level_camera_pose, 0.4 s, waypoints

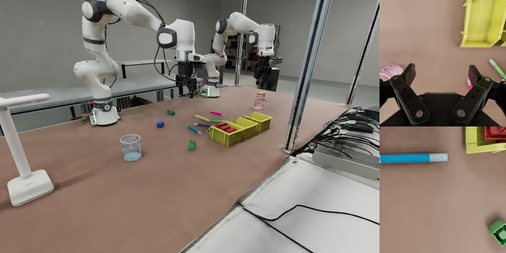R -20 261 997, 0 100 0, 61 0 -80, 85. L 471 255 1297, 2 100 -1, -79 1 -62, 85. Camera 505, 0 40 92, 100 0 0
R495565499500600500561500420085 L618564574502600499421501438085

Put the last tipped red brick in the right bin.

L616563580500600500421500438085
